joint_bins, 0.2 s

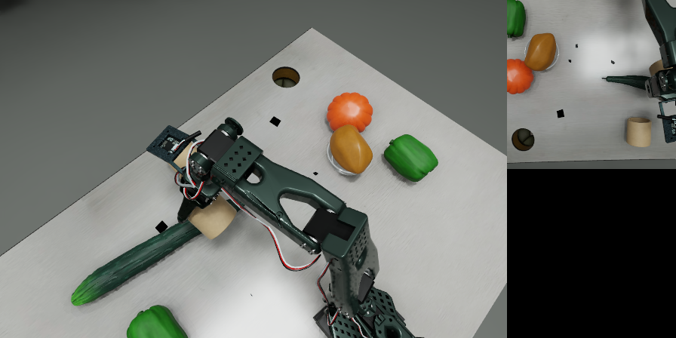R joints -14 25 -31 86 91, 255 70 110, 17 5 -98, 22 -98 -1, 59. Camera 74 139 553, 34 -30 -89, -64 -77 2

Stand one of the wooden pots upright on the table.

130 129 149 137 126 122
